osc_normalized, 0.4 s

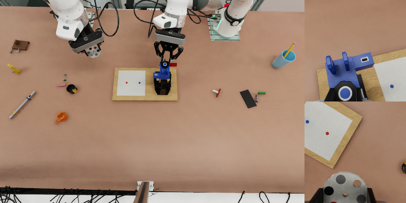R 377 -254 289, 0 -1 -100, 51 -86 1, 61. L 399 87 235, 49 -12 -86, -24 -97 0, 33. Camera 840 27 936, -32 0 -95, -1 100 0

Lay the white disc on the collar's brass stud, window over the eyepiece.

[0.000, 0.000, 0.000, 0.000, 0.000, 0.000, 0.51, -0.006, 0.002, 0.004, -0.005, 0.003, -0.002, 0.89]
